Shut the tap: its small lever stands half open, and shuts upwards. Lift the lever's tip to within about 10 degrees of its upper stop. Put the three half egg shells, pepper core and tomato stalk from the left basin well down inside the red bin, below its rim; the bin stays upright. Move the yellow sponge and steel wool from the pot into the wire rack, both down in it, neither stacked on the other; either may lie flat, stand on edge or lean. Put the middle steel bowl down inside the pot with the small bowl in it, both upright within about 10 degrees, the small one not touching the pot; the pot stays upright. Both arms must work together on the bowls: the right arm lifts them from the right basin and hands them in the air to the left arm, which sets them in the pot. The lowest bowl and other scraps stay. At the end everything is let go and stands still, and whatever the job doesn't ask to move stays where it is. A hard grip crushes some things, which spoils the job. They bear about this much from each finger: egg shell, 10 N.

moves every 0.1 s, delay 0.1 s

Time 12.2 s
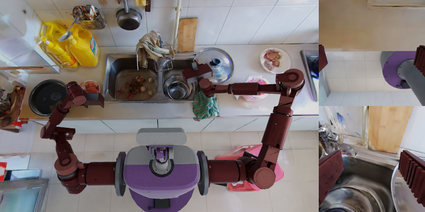C572 R546767410479544587596491527058e630675325 L397774337501600501600499501092e345759293

R523515482486510491500e511513499
R520517474483509491500e510514499
R517517467481506491500e510513499
R513516461479502492500e510512498
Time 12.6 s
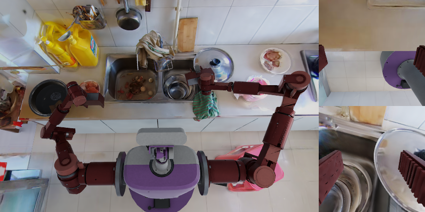C572 R555774400499564576597481518058e634681325 L397774337501600501600499501092e345759293

R509514456478499492500e510512498
R505510452477497493500e509513498
R501506449476494495500e509512498
R499501449477491496500e509511497
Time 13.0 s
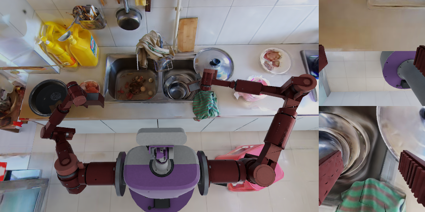C572 R559779380507586550593476529058e639686324 L397774337501600501600499501092e345759293

R497496450478490498500e508510498
R496493452479489499500e507509498
R496490457481488500500e506508498
R496488462484489502500e506507498
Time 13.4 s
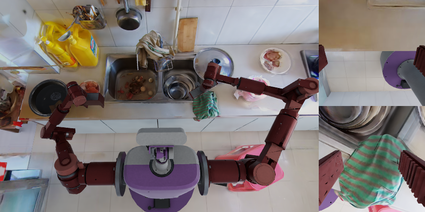C572 R558777359505598521585485551058e642690323 L397774337501600501600499501092e345759293

R496488468487490502500e505505498
R497489474490492502500e503504499
R498492481492494502500e503503499
R499495490496496501500e501502499
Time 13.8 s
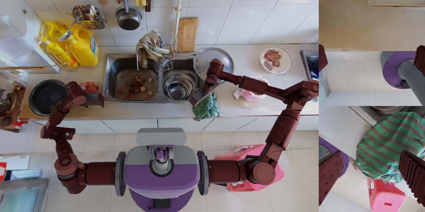C572 R557772346501600502576498564059e644693322 L397774337501600501600499501092e345759293

R500498497e500501500
hold
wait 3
L498499504501500499500e500501499
L491496514505498498500e500505495
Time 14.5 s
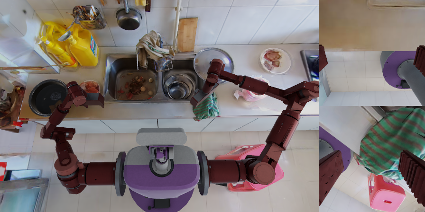C572 R557771344500600500575500566059e644693322 L397774337501600501600499501092e345759292

L479493526509496497500e500510491
L466491534512494496500e499513486
L452490537514491496500e499516483
L436490535515490498500e500518480
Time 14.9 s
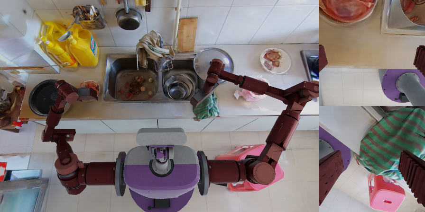C572 R557771344500600500575500566059e644693322 L385770350505598517600494507092e345763288

L423493527514488501500e501519479
L414498516511487503500e502519478
L411503504508487505500e502517479
L415507493506487505500e502516479
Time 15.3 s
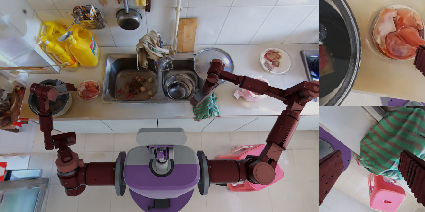C572 R557771344500600500575500566059e644693322 L350768359497593536597494523092e345770279

L426509486503489505500e502513482
L444508484501492505500e502509487
L468505489500495503500e501506492
L489503496e500502497
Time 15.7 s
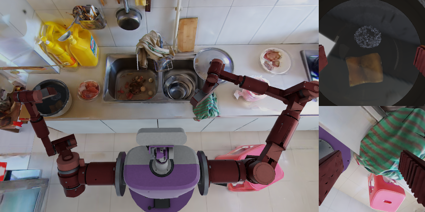C572 R557771344500600500575500566059e644693322 L322771353485591539593500537092e346775273

L498501499
hold
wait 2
L497516510501501499500e509508499
L492556529502503499500e529525496
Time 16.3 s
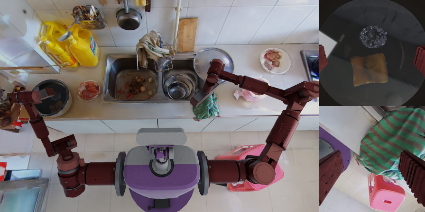C572 R557771344500600500575500566059e644693322 L320772354485591539593500537092e348777272

L490590534500504500500e544535492
L495580520498503500500e537527492
L501537506e516511496
L501507501
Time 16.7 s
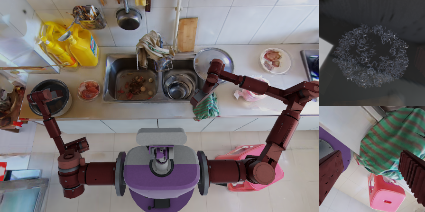C572 R557771344500600500575500566059e644693322 L317802364487591539595500532092e361787270

hold
hold
hold
L500500500500500500460
L500500500500500500460
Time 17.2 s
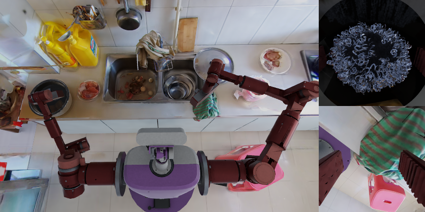C572 R557771344500600500575500566059e644693322 L317803364487591539595500532092e361788269

L500500500500500500460
L500500500500500500460
L500500500500500500460
L500500500500500500460
